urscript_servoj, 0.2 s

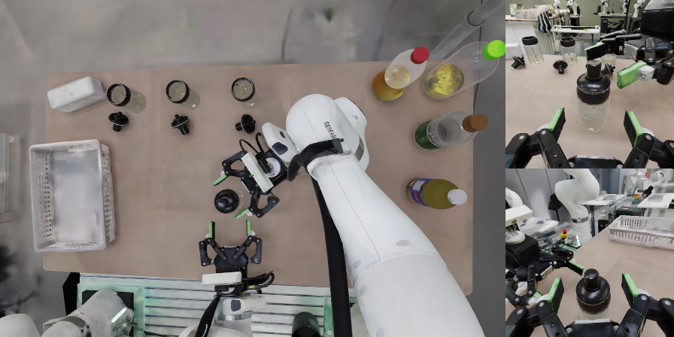R joints 13 19 1 -119 68 86 -139, 385 -46 138, -56 81 -17, 83 56 -1, 82. L joints -68 14 -11 -133 90 102 -143, 331 -45 88, 97 8 -24, 8 -100 0, 82. Camera 449 -206 852, 1 14 -99, 0 -99 -14
servoj([0.2335, 0.3374, 0.0142, -2.0850, 1.1882, 1.4925, -2.4315]) # right
rq_move(0) # right
servoj([-1.1818, 0.2433, -0.1965, -2.3262, 1.5718, 1.7823, -2.4971]) # left
rq_move(0) # left

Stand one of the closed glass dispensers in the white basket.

servoj([-1.1772, 0.1547, -0.2130, -2.3386, 1.4772, 1.8356, -2.4271]) # left
rq_move(118) # left
